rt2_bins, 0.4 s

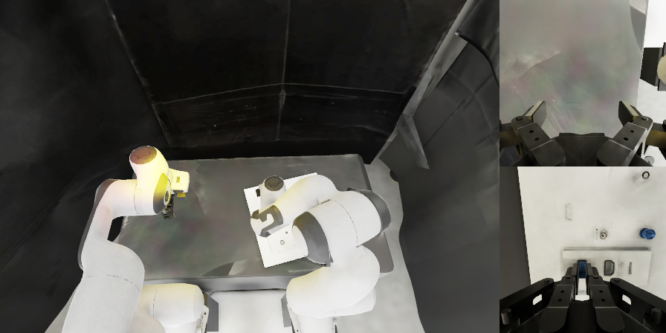R 360 -115 42, 0 1 -100, 19 -98 -1, 9. L 331 248 311, 1 2 -100, -100 3 -1, 85. Camera -85 -27 1222, 52 -1 -85, -5 -100 -2

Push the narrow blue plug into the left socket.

0 128 129 127 128 128 128 255 128 128 128 128 128 128 0
